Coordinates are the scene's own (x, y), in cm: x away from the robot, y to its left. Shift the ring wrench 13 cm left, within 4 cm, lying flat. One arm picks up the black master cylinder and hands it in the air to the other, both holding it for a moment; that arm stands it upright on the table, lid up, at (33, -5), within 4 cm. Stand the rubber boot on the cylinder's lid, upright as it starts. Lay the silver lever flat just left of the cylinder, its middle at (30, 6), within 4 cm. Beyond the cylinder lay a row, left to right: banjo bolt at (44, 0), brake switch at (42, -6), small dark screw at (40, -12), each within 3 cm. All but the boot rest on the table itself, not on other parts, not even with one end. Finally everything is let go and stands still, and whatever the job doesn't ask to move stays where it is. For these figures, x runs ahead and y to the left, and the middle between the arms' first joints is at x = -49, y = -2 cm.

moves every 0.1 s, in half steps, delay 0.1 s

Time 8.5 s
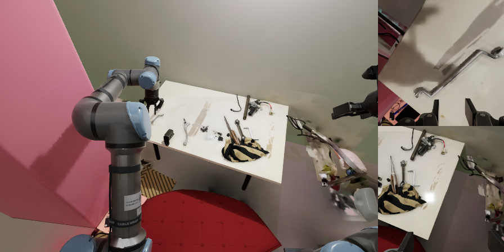C548 R619619363502587549600499498087 L438705458488598484588518544051

L565488432525346494500
L564494428529346502500
L566500428530346510500
L566504428525346508500
L566508428523346505500
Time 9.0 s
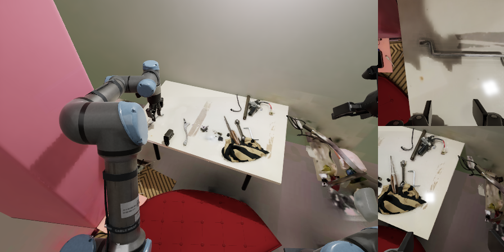C548 R619619363502587549600499498087 L447705448496600492528508595054

L564514428520346501500
L564518428518344497500
L564524428514346496500
L563526430509346495500
L555526437505364495500
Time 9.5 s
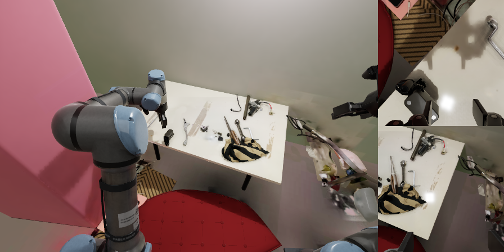C548 R619619363502587549600499498087 L456708437498600500450500587054

L549522446502382498500
L535514463500418498500
L523508476500448500500
L514502488500472500500
L509498495502488500500
